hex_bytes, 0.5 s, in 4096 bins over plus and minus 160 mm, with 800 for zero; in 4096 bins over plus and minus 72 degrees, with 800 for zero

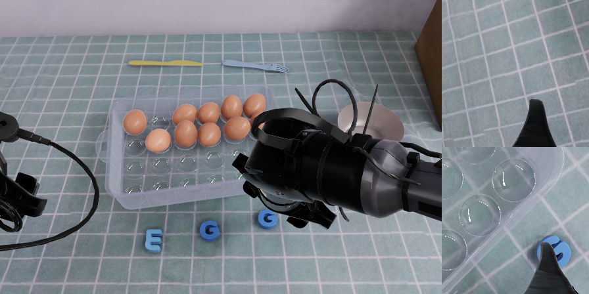R 82 469 264, 14 93 34, 80 10 -60, 46. L -283 399 250, -9 82 57, 94 26 -22, 51. Camera 543, -1 79 61, 100 2 0

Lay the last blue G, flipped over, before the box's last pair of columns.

BF5A755CDA496D5BA088E7FF8018048008008007B7
